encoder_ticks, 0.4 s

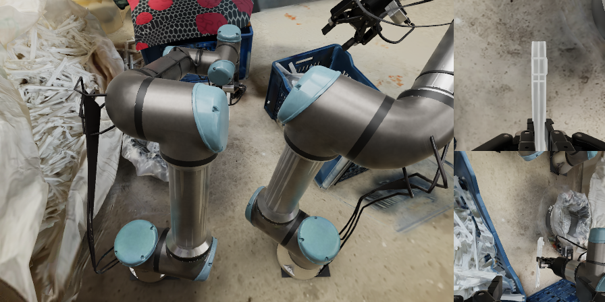R joints 52 -83 64 -48 -63 -44, 490 -302 457, 0 58 -82, 0 82 58, 88. L joints -101 -114 -94 -63 90 -7, 580 -13 109, 0 0 -100, 7 100 0, 16. Camera -172 16 934, 53 -2 -85, -2 -100 1
2639,1107,2771,1504,1330,1550,88,896,753,983,1335,3070,1963,16

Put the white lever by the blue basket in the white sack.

2639,1107,2771,1504,1330,1550,87,1000,845,987,1240,3070,2072,0
